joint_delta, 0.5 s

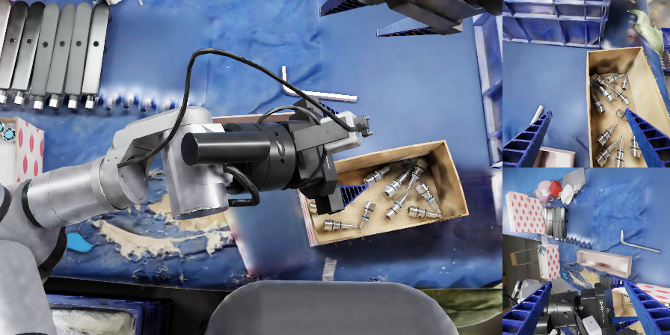R joints -84 -64 38 -82 65 -84 133, 445 -90 307, 16 64 -75, 5 -76 -64, 99. L joints -52 40 -46 -122 60 55 89, 323 -114 127, 17 -80 -58, -98 -21 0, 99. Camera 161 8 865, 19 4 -98, 1 -100 -4

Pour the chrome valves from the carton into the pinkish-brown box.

R500500500500500500500501 L515479491503467484491501
